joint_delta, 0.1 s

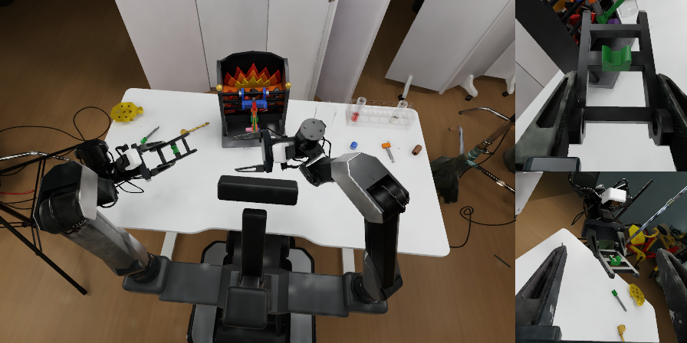R joints 40 117 -58 -70 66 -29, 237 59 289, -26 96 6, 75 16 64, 70. L joints 24 93 -16 -49 -77 51, 276 278 200, 57 -82 -10, -77 -49 -41, 60. Camera -163 -15 902, 50 3 -87, 8 -100 1

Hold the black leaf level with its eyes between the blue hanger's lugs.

R500500499500500500501 L439453504484514478459
